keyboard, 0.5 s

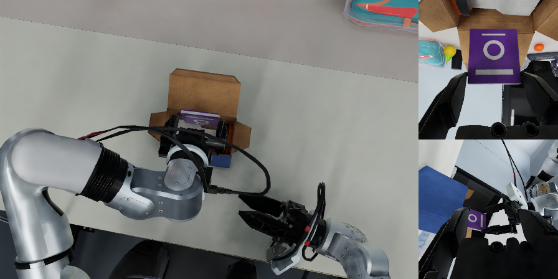R 60 768 82, -93 -10 35, -10 -85 -52, 58. L -16 711 211, 14 63 77, -99 5 13, 62. Camera 899, 0 97 25, 100 0 0

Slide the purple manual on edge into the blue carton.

R> x1 L> a2 f1 w1 i1 j1 x11
